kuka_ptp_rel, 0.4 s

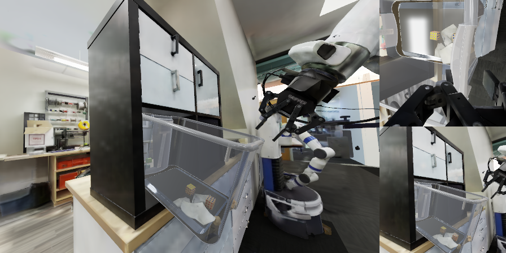R joints 3 -44 0 -164 -10 163 -77, 457 27 230, 67 -1 -75, -75 3 -67, 46. Camera 442 428 243, 57 -82 4, -82 -57 -6

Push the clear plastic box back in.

PTP_REL {A1 -2.03, A2 6.15, A3 1.46, A4 0.51, A5 -0.61, A6 5.73, A7 0.83}
GRIP(44.9)
